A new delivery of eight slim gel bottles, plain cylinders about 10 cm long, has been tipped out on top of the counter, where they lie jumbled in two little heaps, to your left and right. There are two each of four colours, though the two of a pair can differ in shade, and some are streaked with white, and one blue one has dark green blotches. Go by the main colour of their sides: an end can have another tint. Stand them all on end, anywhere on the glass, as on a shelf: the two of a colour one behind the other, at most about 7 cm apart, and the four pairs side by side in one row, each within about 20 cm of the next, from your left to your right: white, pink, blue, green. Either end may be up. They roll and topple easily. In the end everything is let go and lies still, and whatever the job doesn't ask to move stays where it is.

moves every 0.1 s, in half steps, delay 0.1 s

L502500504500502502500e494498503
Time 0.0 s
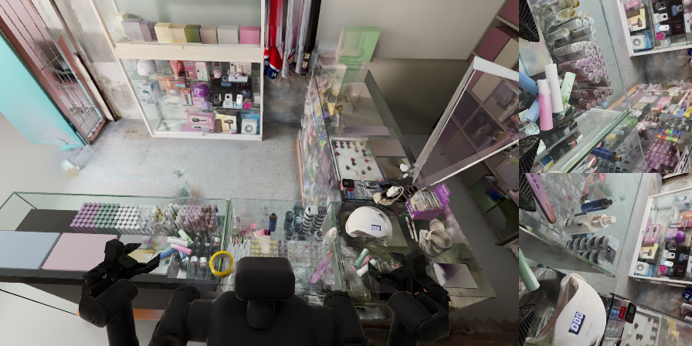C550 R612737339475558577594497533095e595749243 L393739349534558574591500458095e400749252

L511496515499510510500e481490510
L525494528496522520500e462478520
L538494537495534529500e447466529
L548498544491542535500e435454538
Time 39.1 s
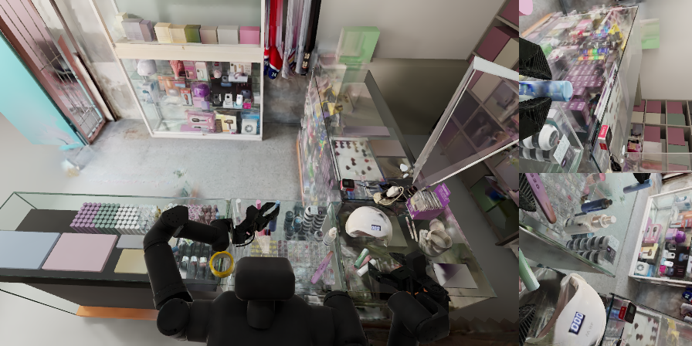C550 R612737339475558577594497533094e595749243 L522761413567520572574499432020e413699347

L500504498500500500521
L500504498500500500518
L500504498498500502508
hold
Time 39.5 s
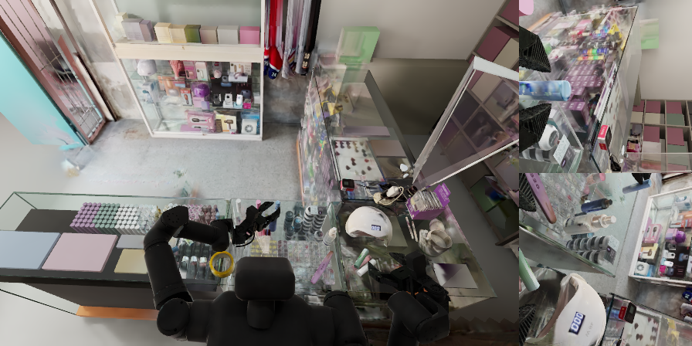C550 R612737339475558577594497533094e595749243 L522761413566520572574499432038e413699347

hold
hold
hold
L484460481
L467418465
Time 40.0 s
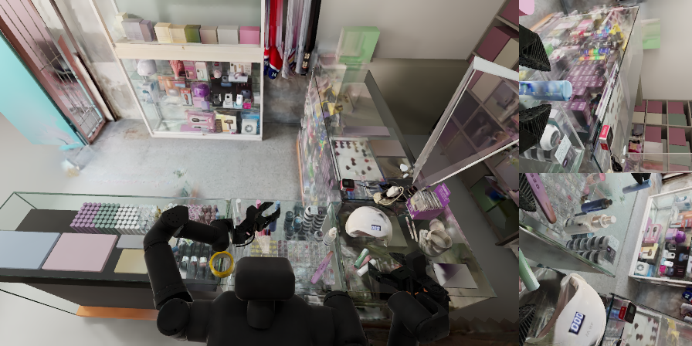C550 R612737339475558577594497533094e595749243 L521760411566521572574499432039e412698346

L445412471502506498500
L431434476502514498500
L418452482502516500500
L420448481502516500500
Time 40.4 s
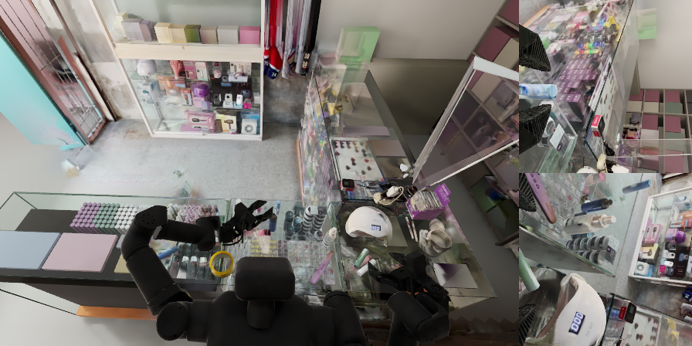C550 R612737339475558577594497533094e595749243 L511746404572520566568498426039e398688338

L451466493500506500500
L482484504
hold
hold
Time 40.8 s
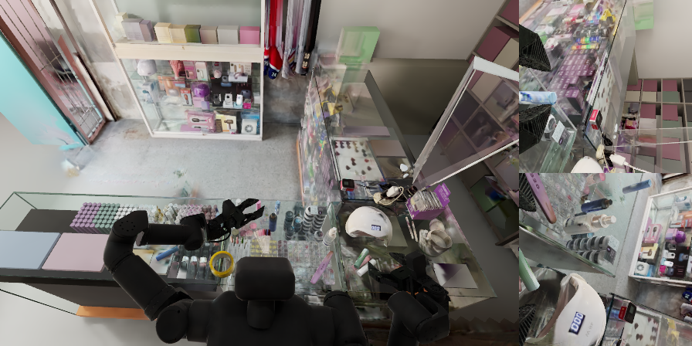C550 R612737339475558577594497533094e595749243 L503741403576520562564498423039e389684329

hold
L500498498502502502500e500498498
L507494487507510505500e498492496
L513490473513522509500e497484494
L512488461517530514500e495478490
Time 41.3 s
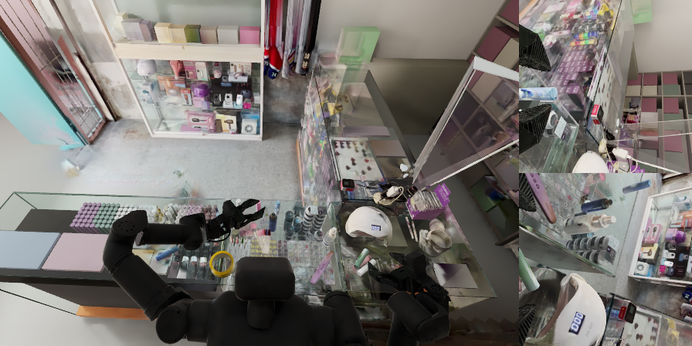C550 R612737339475558577594497533094e595749243 L504741400579520558559503419039e389683329

L505496451522538522500e493472485
L498504440525544528500e492468481
L482522437525546536500e490464479
L462538435526548542500e490462475
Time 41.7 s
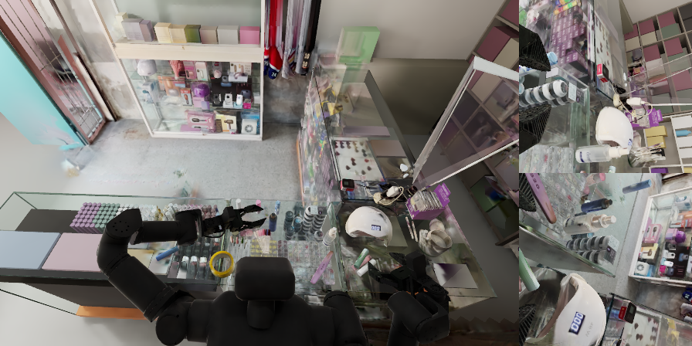C550 R612737339475558577594497533094e595749243 L506742386590528534528525407039e387677326

L436552440525548548500e489462471
L407566451521546556500e489462467
L380570465520542560500e489464465
L356566482518536565500e488466463
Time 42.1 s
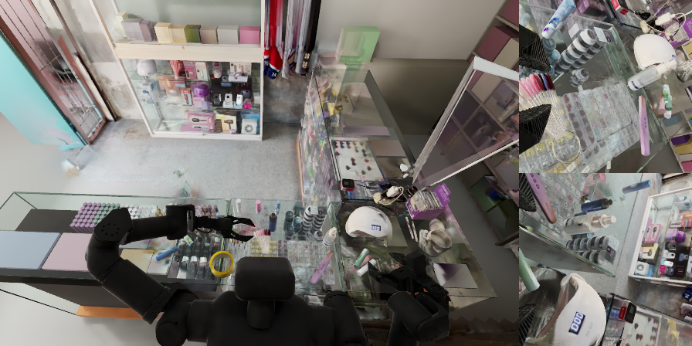C550 R612737339475558577594497533094e595749243 L491756372580559508479541411039e385670320

L335560496516530567500e488468461
L324544509514524565500e488472463
L317528517510518563500e490476463
L321510523510510559500e491480465
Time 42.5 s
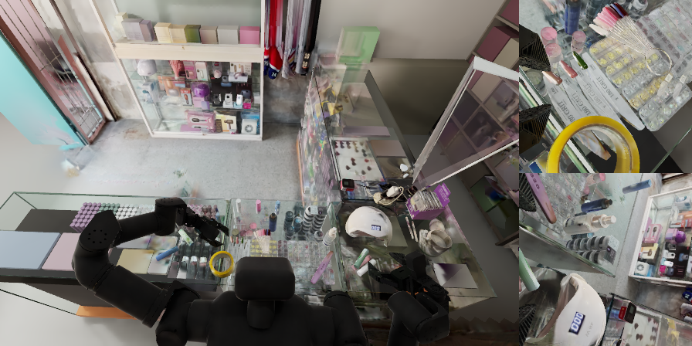C550 R612737339475558577594497533094e595749243 L460768369548588500444531423039e383664313

L336496526509506553500e491484467
L357486520507502548500e491488473
L383480517506498538500e494490476
L417480512504498526500e494494482
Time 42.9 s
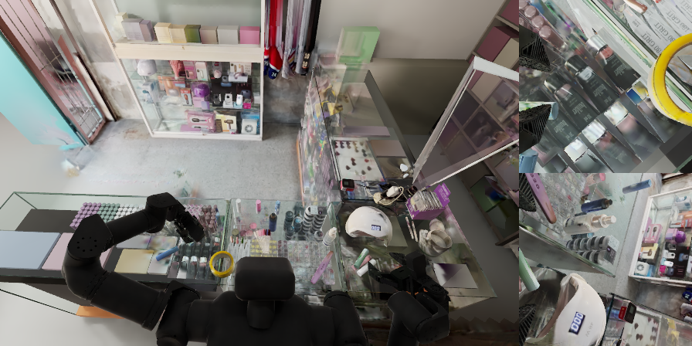C550 R612737339475558577594497533094e595749243 L422768373505600503430506429039e381661307

L451486509503500516500e497496490
L480494506503500506500e500498496
L496498502
hold
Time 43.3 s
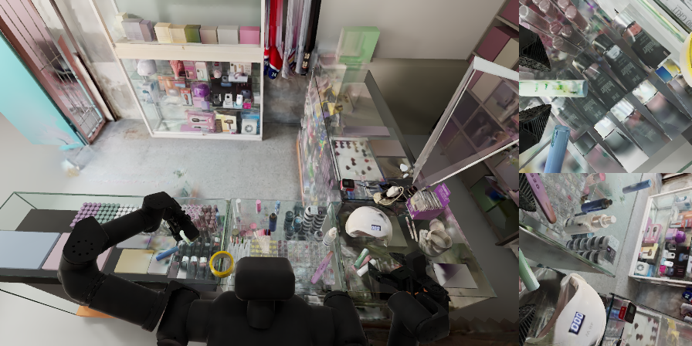C550 R612737339475558577594497533094e595749243 L413766374495600505430500428039e381660305

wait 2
L504508498
L507518493
L509526489
L509526487498502500500
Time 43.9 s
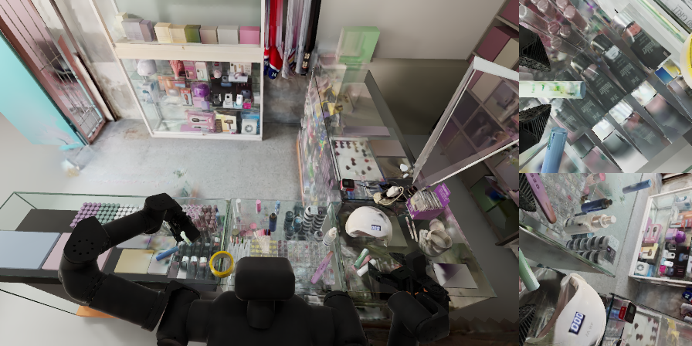C550 R612737339475558577594497533094e595749243 L414768374495600506430501428039e381660305

L505528491
L502530498
L500524500
L498520502
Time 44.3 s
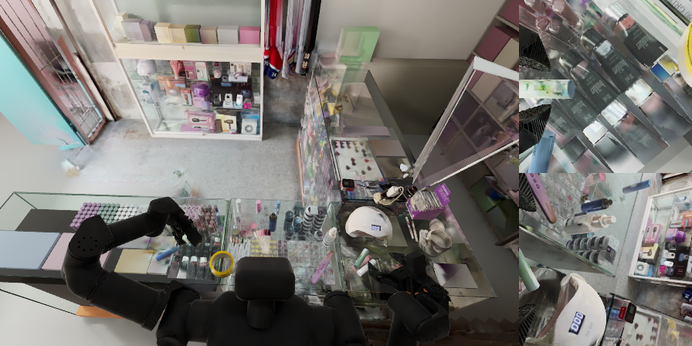C550 R612737339475558577594497533094e595749243 L415774372495600505430500429039e381662307

L498518502
L498514500
L498508502
L498502504500500500461
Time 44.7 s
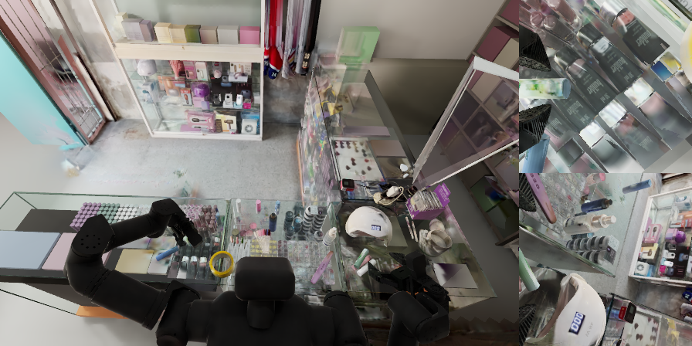C550 R612737339475558577594497533094e595749243 L415777372495600505430500429039e381663309

L498500502500500500461
L500500500500500500471
L500500500500500500481
L500500500500500500481
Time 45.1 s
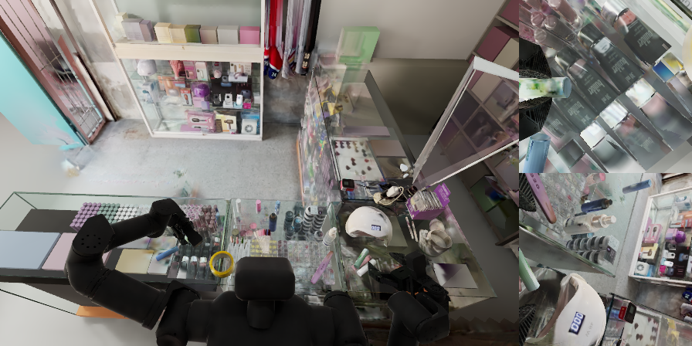C550 R612737339475558577594497533094e595749243 L414777373495600505430500429020e381663308

L500500500500500500481
L500472500
L500444500
L503428506
L502426504
L500454504
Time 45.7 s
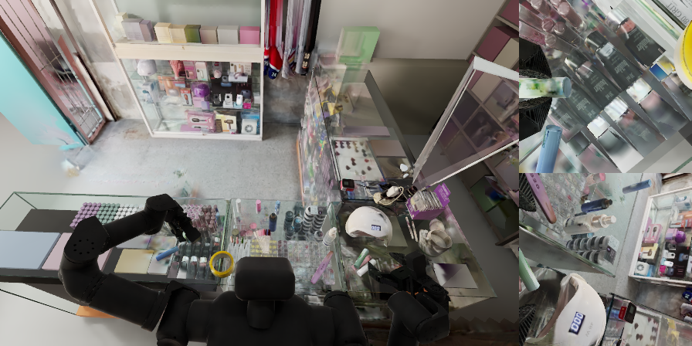C550 R612737339475558577594497533094e595749243 L414766372495600504430499429020e381660305

L500484504
hold
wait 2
L504500502500498496490e498502498
L513502507503492488490e491512491
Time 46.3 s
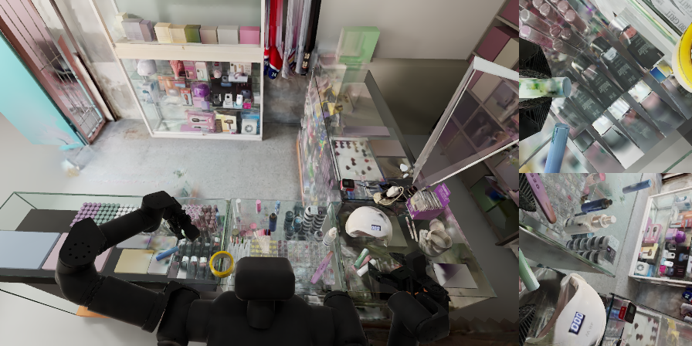C550 R612737339475558577594497533094e595749243 L415763373496600505430500429020e380659302

L522504520510484475490e480526480
L533504531515476462490e471540469
L544500542518468452490e464556463
L556492557521462444490e464572461
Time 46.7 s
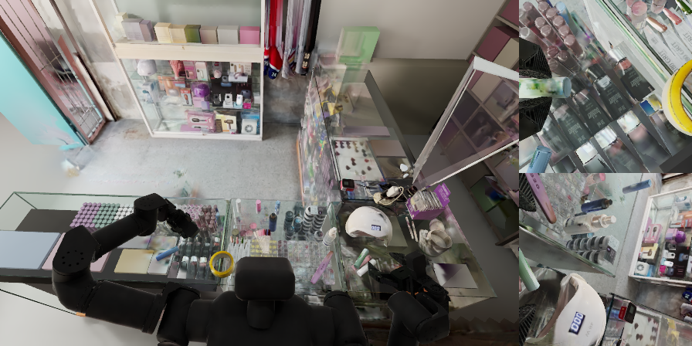C550 R612737339475558577594497533094e595749243 L421763377517598513442520421020e376665298

L567482570524458435490e466586463
L574472581525456429490e471602469
L579462591523456425490e480616480
L584452599521456424490e492624497
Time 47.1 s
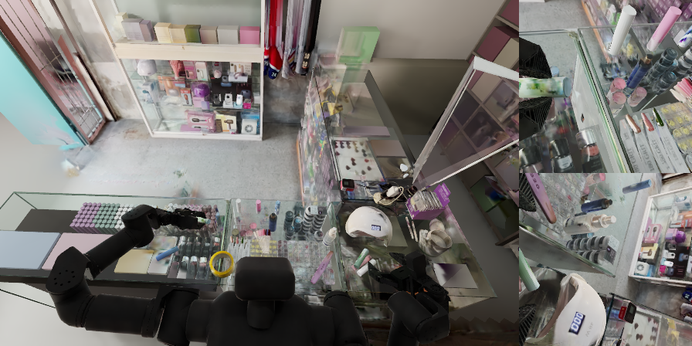C550 R612737339475558577594497533094e595749243 L437759393552575540487553416020e370684292

L588448598517456422490e507628511
L604442597513460422490e523628532
L611446590507464427490e539622549
L628448578502472434490e554612565
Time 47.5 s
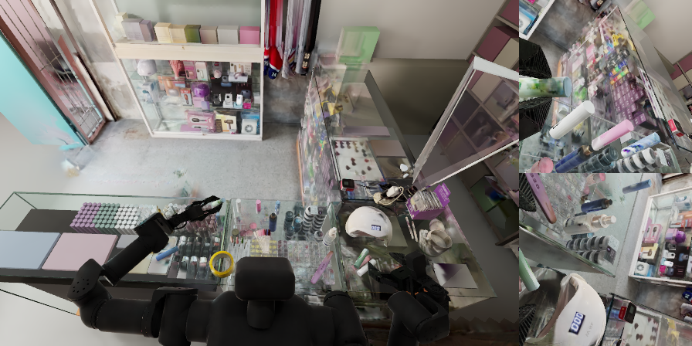C550 R612737339475558577594497533094e595749243 L456748413567534566545553428020e373709296

L645448563496478440490e568596578
L661450547493484446490e579578587
L673452528490492457490e587558592
L679454507489498467490e591538594
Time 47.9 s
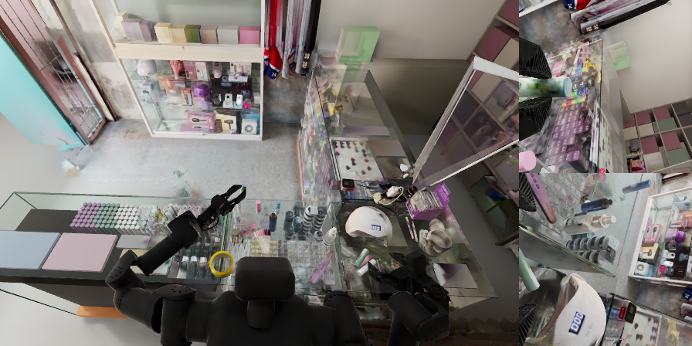C550 R612737339475558577594497533094e595749243 L485739426563509577574524437020e387728311

L678454489490502475490e593522588
L670460474490504483490e590508580
L653464463493506491490e583498571
L631470458494508497490e574490557
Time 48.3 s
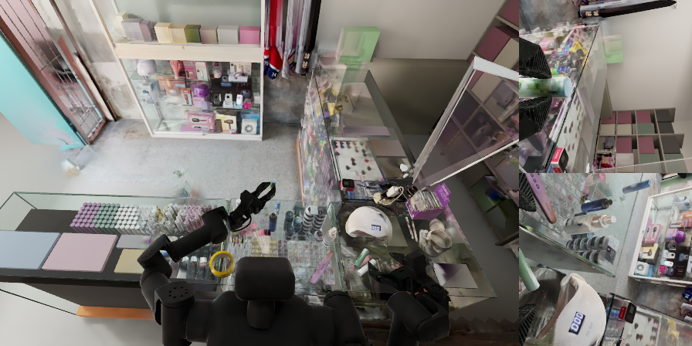C550 R612737339475558577594497533094e595749243 L520731423564505577577505436020e405733328

L603478462496506498490e560488545
L574482471e545488532
L544492480498502500490e526492518
L517496492e511496507
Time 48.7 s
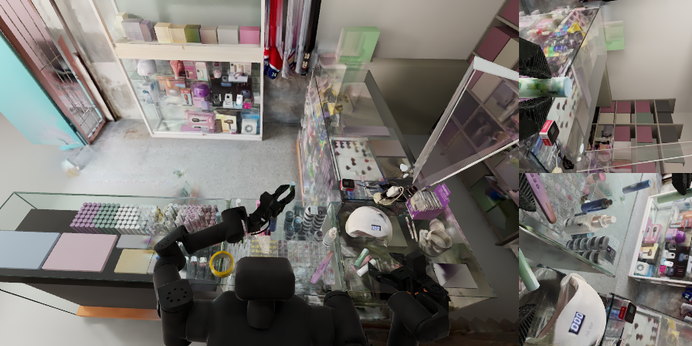C550 R612737339475558577594497533094e595749243 L539727416566506574575502433020e416731336

hold
hold
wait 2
L509540505e510514495
L528626501498498498490e530548479
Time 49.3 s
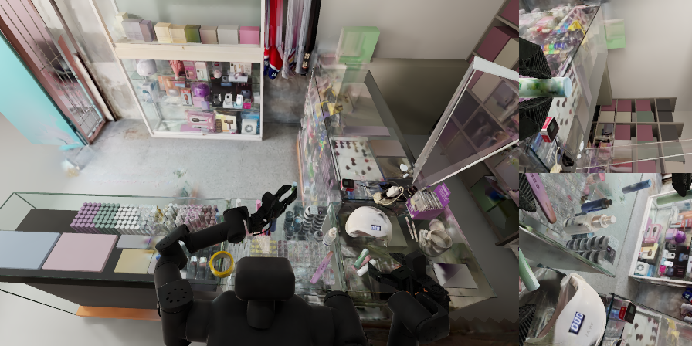C550 R612737339475558577594497533094e595749243 L541728416567506574574502433020e418732336

L544704476496500500490e547574461
L542690454494506505490e538566460
L521598468494504503490e518532478
L503518494
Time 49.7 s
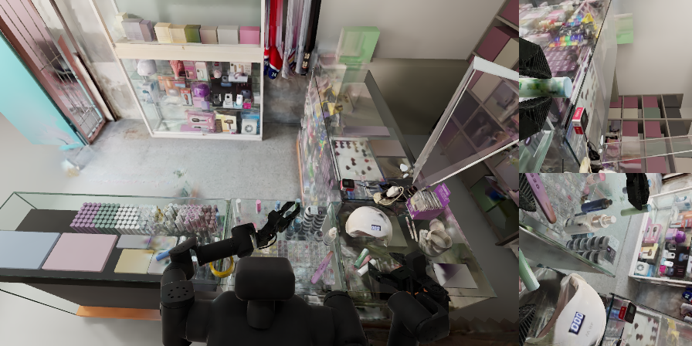C550 R612737339475558577594497533094e595749243 L547758411568507573574502432020e424742331

L500496500
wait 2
L500502500
L500510500
L500514498
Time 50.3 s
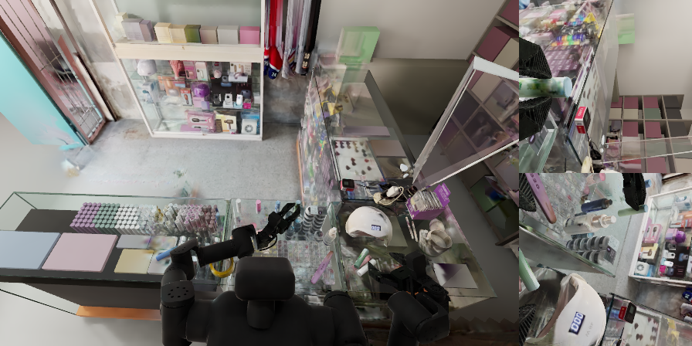C550 R612737339475558577594497533094e595749243 L548759411567506574574501433020e425743331

L502514498
L502508498
L500508498
L500504498502500500521
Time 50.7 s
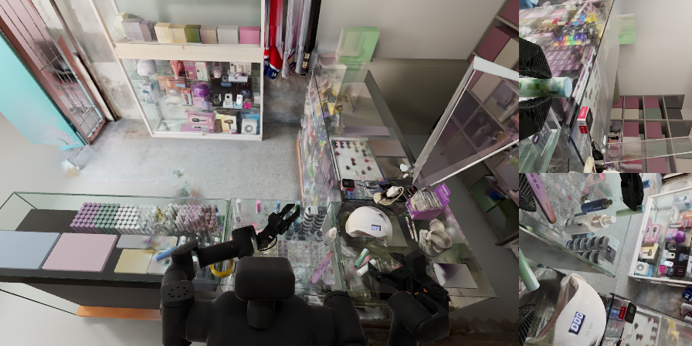C550 R612737339475558577594497533094e595749243 L548761411567506574574501433020e425744330

L500504500502500500521
L502504498500500500518
L502504498498500500508
hold
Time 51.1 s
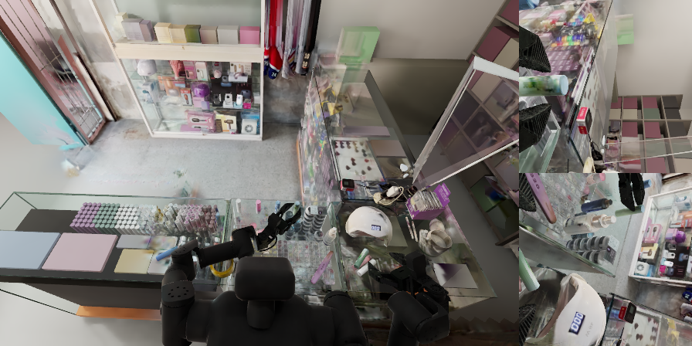C550 R612737339475558577594497533094e595749243 L548761411567506574574502433038e425744330

hold
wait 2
L484458481
L467418465
L449392471504504500500
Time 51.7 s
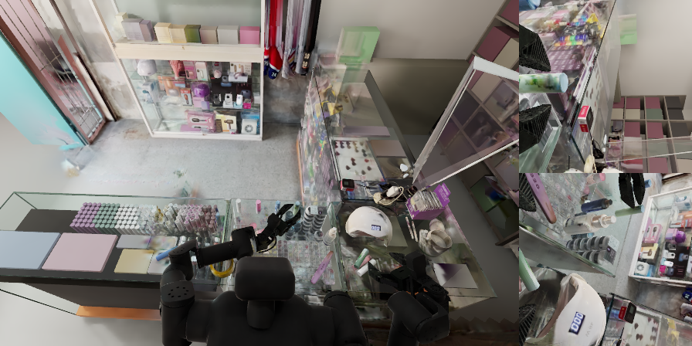C550 R612737339475558577594497533094e595749243 L546757408567507574574501433039e421742330

L440396478504506500500
L432398484502506500500
L432398482502506500500
L432394484504506500500
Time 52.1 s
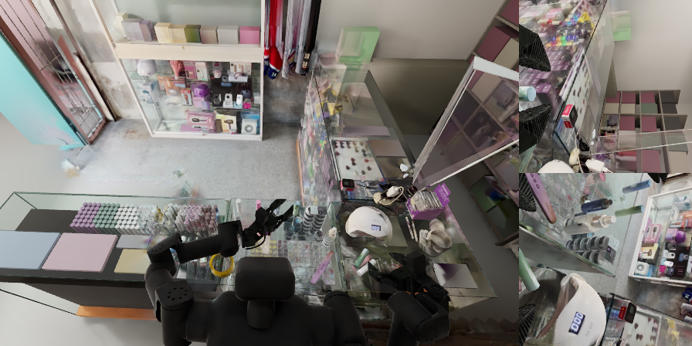C550 R612737339475558577594497533094e595749243 L533737403570507571571501430039e406732330

L434398482502506500500
L432396484504506500500
L432396482504506500500
L430398484504504500500
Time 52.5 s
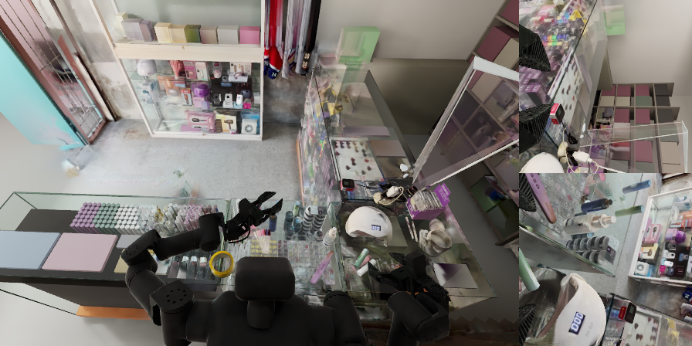C550 R612737339475558577594497533094e595749243 L520718398574507567567500426039e392720325

L432396482504506500500
L457436492
L482474502
L500500498
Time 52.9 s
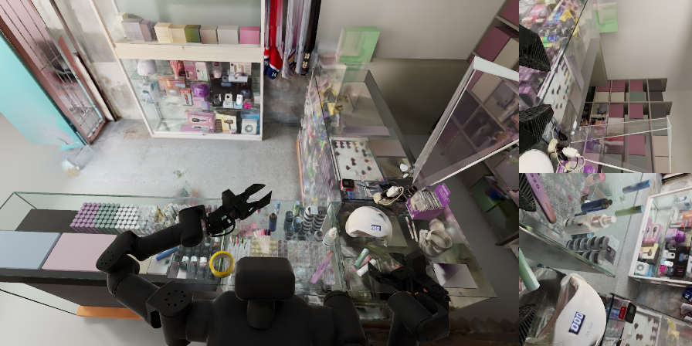C550 R612737339475558577594497533094e595749243 L510702396576506565565501424039e382709319

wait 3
L494506505500498502500e498500498
L477520512496496504500e491500487
L452544521493494509500e481500472
L425566531489490515500e474500456
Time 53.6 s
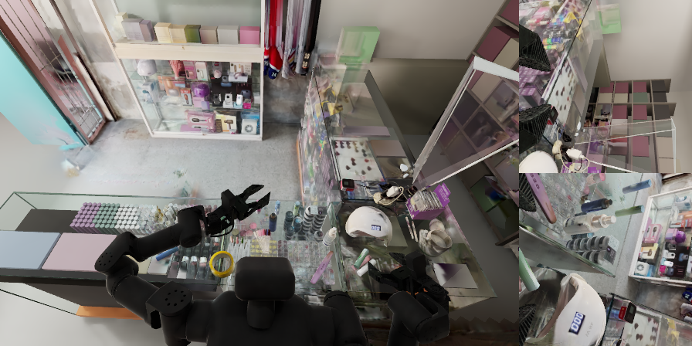C550 R612737339475558577594497533094e595749243 L507705397575509566566502425039e381709317

L399588536486488519500e469494445
L376604532482486524500e466486435
L356624524479484530500e465474429
L340632507475486534500e467460427
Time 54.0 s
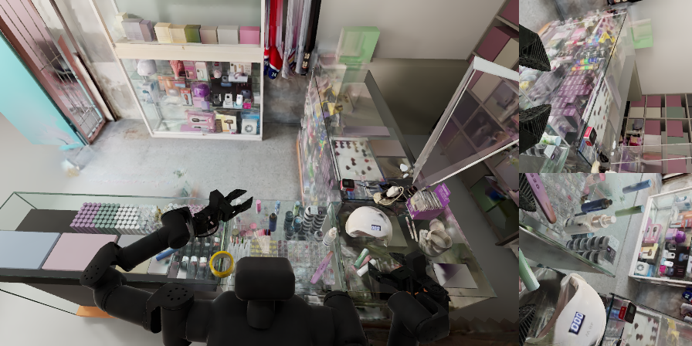C550 R612737339475558577594497533094e595749243 L486724402567528569571505429039e375706306

L326636488470488539500e471444428
L318630469466490543500e478428438
L315618451462492546500e487416449
L317598437462496548500e497406464
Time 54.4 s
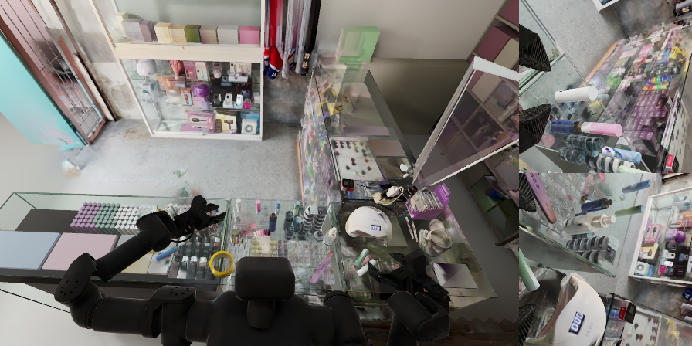C550 R612737339475558577594497533094e595749243 L451752397550561562573510432039e370693293

L330578426460500548500e506392483
L345566414454502549500e519392508
L366542418454504547500e529398525
L391520426458506544500e538406543
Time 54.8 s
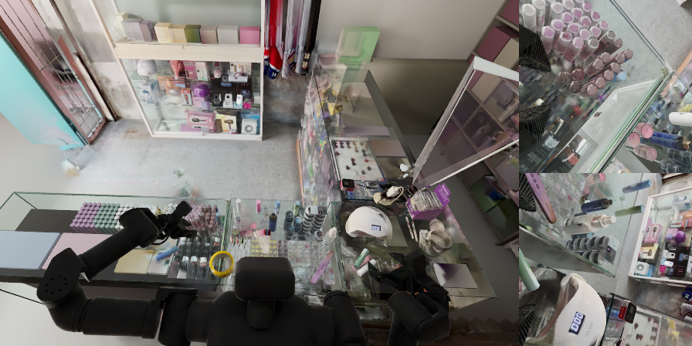C550 R612737339475558577594497533094e595749243 L417767381524589538568513428039e372673290

L415508434460508540500e545418554
L438500442461510536500e550432562
L459494454465510531500e551448568
L479492464468510525500e550462566
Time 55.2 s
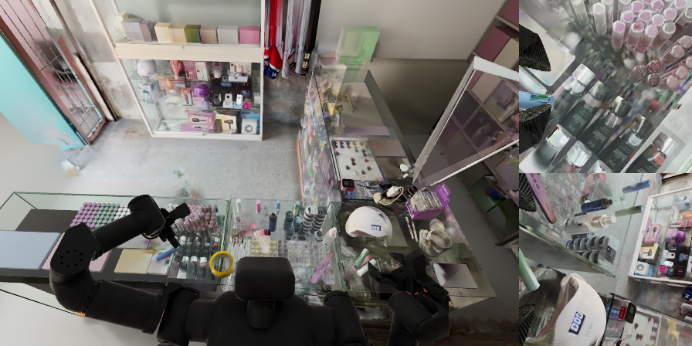C550 R612737339475558577594497533094e595749243 L401768368501599513562509422039e379658299

L492494475474510521500e546474560
L498496482477510516500e539484553
L503498488483506512500e530492539
L501500494493504507500e518496522
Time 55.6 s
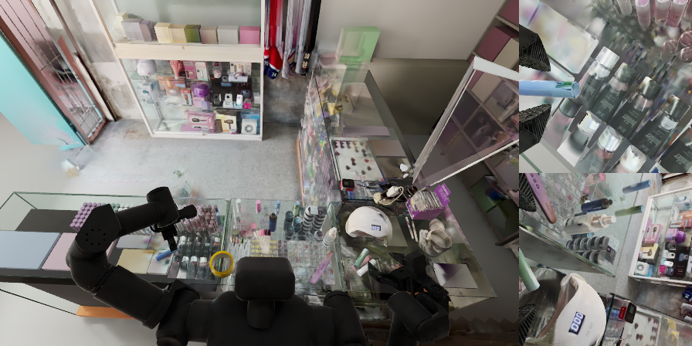C550 R612737339475558577594497533094e595749243 L399766361485598491555501416039e389652311

Le507498507
hold
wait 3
L498512500
L496522500498502500500
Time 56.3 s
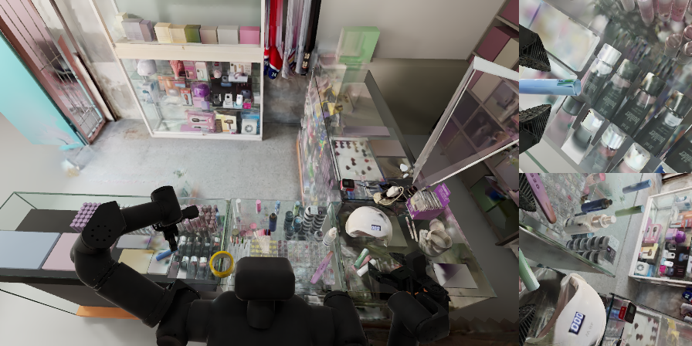C550 R612737339475558577594497533094e595749243 L399766361483598490554500416039e391651313

L494530499
L496520498500502500500
L496520496
L496526496
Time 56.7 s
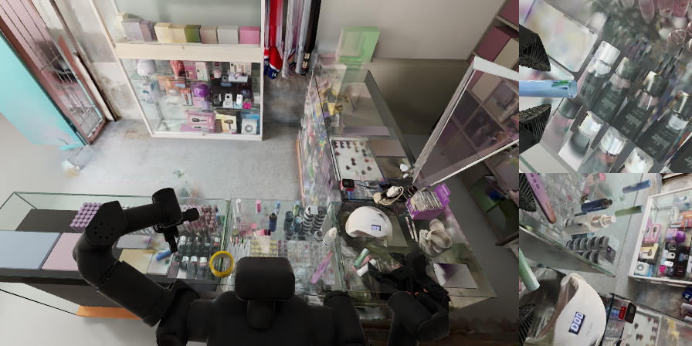C550 R612737339475558577594497533094e595749243 L398771361482598489552500415039e390653315

L495526494
L496520496
L496518500
L498514498
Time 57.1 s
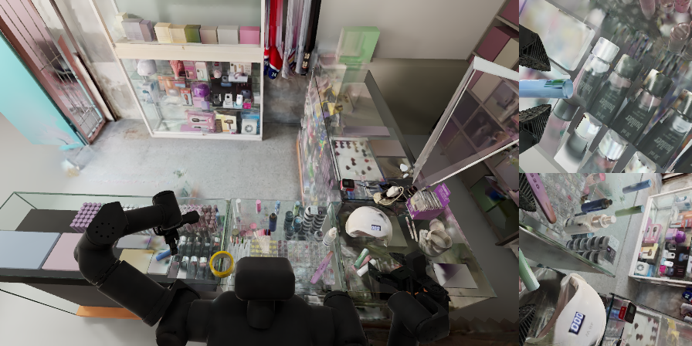C550 R612737339475558577594497533094e595749243 L397775360482598489552500414039e390656316

L498510498
L500504500500498500461
L500502502500498500461
L500500502500500500471
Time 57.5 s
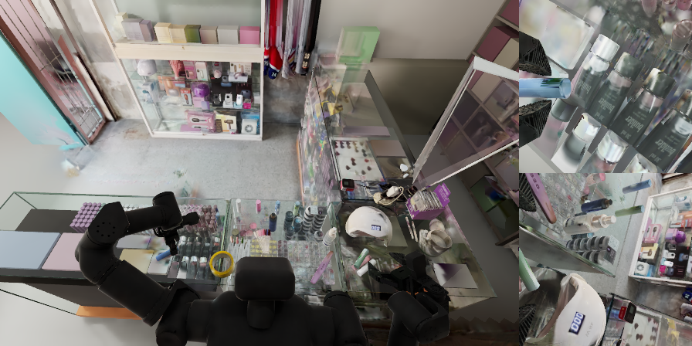C550 R612737339475558577594497533094e595749243 L397777360483598489552500415024e389657316

L498500502500500500481
L500500502500500500481
L500500502500500500481
L500472500
L500444500
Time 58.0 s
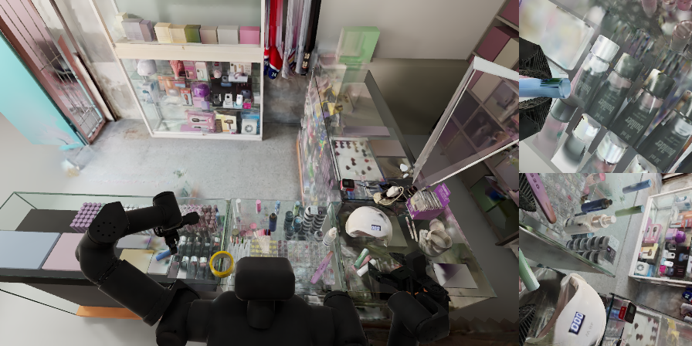C550 R612737339475558577594497533094e595749243 L397776360483598489552499415020e389656316

L530436515511500487490
L563444524520500474490
L579450527521500468490
L579450527521500466490
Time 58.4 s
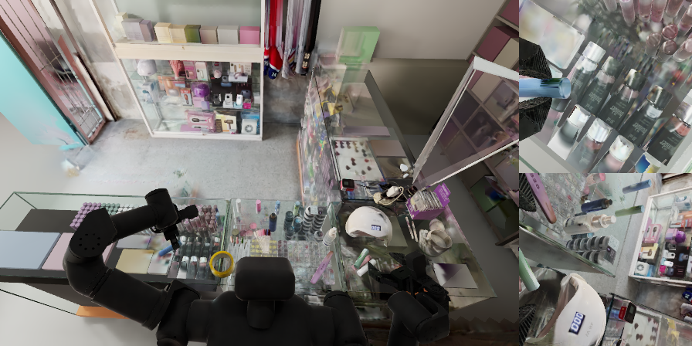C550 R612737339475558577594497533094e595749243 L405765363495600497552500415020e386654307

L577448527521500466490
L577448525521500466490
L579448527523500466490
L579448527523500466490
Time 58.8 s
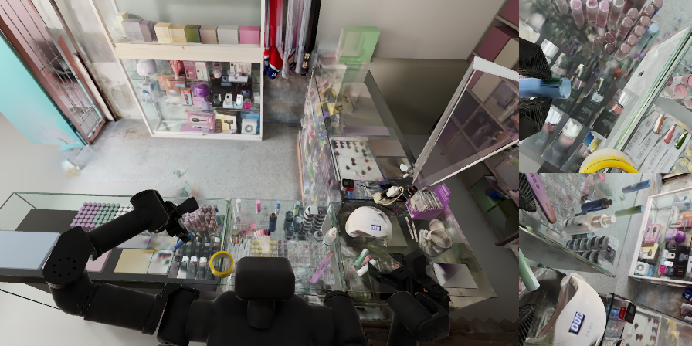C550 R612737339475558577594497533094e595749243 L421755368519598511553499415020e378659296

L579448525521500466490
L579448525521500468490
L579446527521500468490
L579446525521500466490
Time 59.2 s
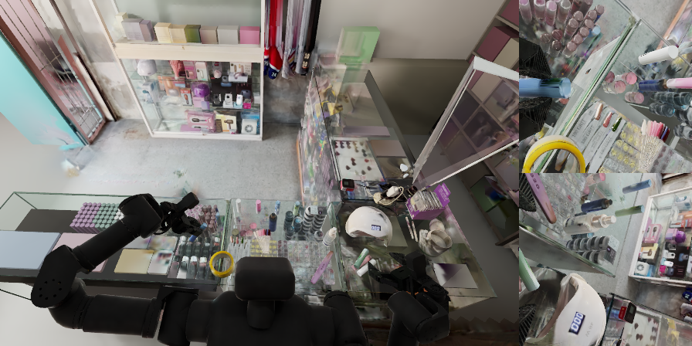C550 R612737339475558577594497533094e595749243 L437745373541587526553500415020e372671290

L579446525523500466490
L580446523523502466490
L581442525523502466490
L570450521519498470490
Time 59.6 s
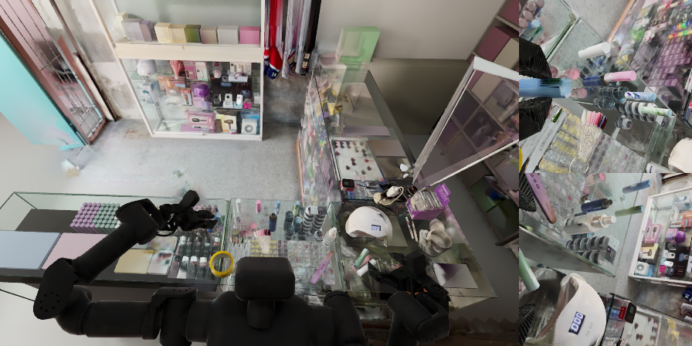C550 R612737339475558577594497533094e595749243 L454733378562569538553500415020e369682287

L572454519519500470490
L574454519519502468490
L574456517517500468490
L578456517519500468490
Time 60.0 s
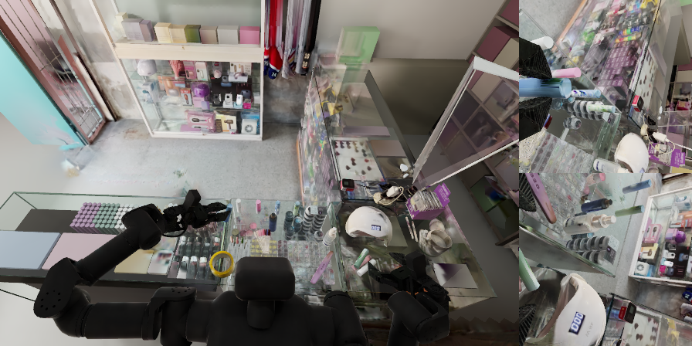C550 R612737339475558577594497533094e595749243 L469722384575546548554501416020e369684287

L580456517519502466490
L580456515517502466490
L549476505508502481490
L518494496501502494490
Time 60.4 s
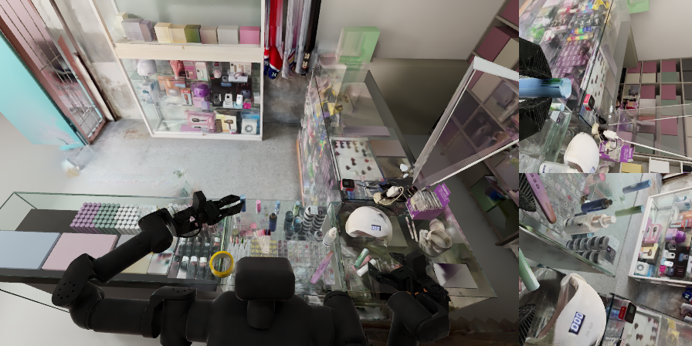C550 R612737339475558577594497533094e595749243 L484713388582522553554500416020e370695293

hold
hold
hold
L503508506e503512506
L507532527500496496490e510542519
